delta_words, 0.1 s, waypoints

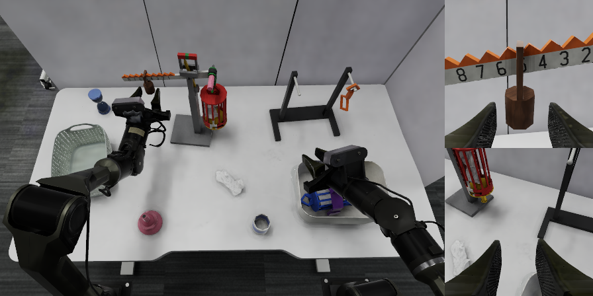R 206 612 295, -42 47 78, 89 1 46, 29. L -202 641 502, 11 8 99, 99 -1 -11, 43. Camera 857, 0 89 46, 100 0 0

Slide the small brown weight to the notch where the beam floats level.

R tipaway 0 open 2 L away 15 tipaway 0 open 1
